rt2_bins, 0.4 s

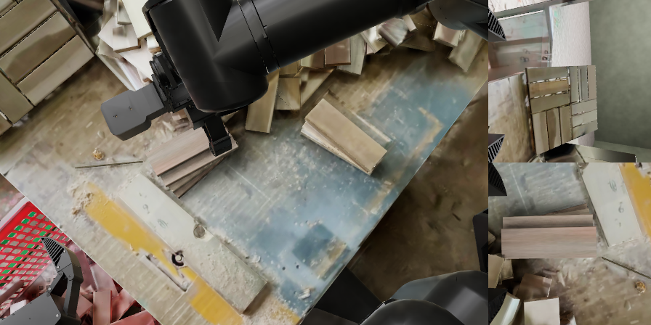R 448 -111 113, 1 2 -100, 97 -26 1, 94. L 473 221 175, 95 -17 -25, -17 -99 0, 94. Camera 221 12 825, 18 -17 -97, -69 -73 0

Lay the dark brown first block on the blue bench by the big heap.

0 125 138 123 126 129 133 0 128 128 128 128 128 128 0
